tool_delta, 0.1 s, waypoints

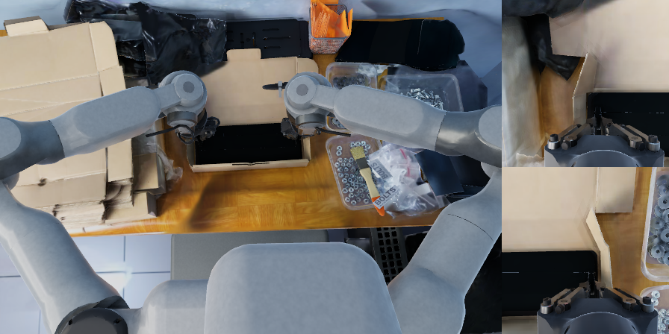R 116 1211 338, 0 100 1, 100 0 5, 9. L -126 1209 335, 1 100 1, 100 -1 6, 9. Camera 1241, 0 98 21, 100 0 0

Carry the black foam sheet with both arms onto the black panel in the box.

R500499506500501499491 L499498507500500500491
